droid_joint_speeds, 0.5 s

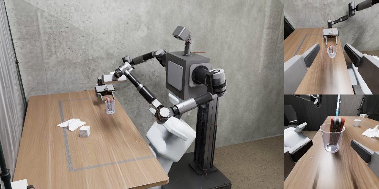R joints -40 37 27 -78 143 67 -93, 525 -267 86, 0 95 -31, 100 0 -1, 82. L joints 14 89 -44 -74 -94 72 33, 542 -56 291, -7 -89 -46, -100 8 0, 51. Camera 954 1675 845, -32 -88 -34, -94 34 0

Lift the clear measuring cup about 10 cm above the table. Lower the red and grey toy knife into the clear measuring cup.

[0.02, -0.03, 0.01, 0.02, 0.02, 0.06, 0.00, 0.00, 0.00, 0.00, 0.00, 0.00, 0.00, 0.00, 0.00, 0.39]
